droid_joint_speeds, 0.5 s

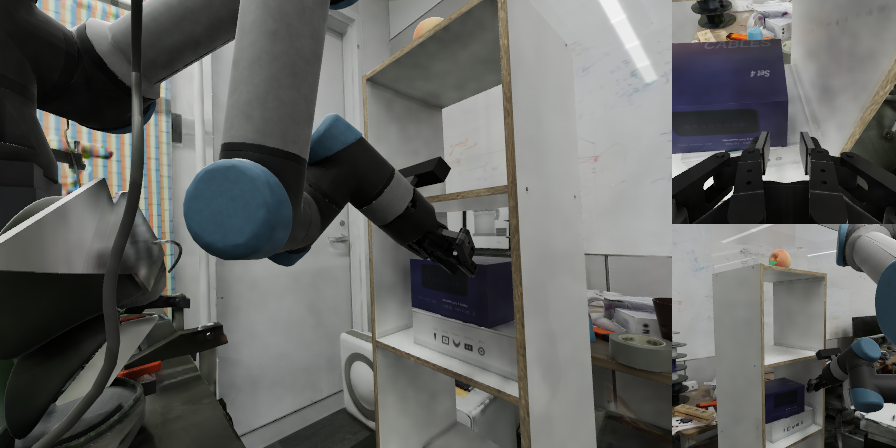R joints -224 -23 123 -237 -64 -22, 567 -205 -116, 78 -13 -61, -17 -98 -1, 28. Camera 146 -461 -56, 58 81 3, 81 -58 -4

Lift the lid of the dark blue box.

[0.08, 0.12, -0.21, 0.01, -0.04, 0.08, 0.67]
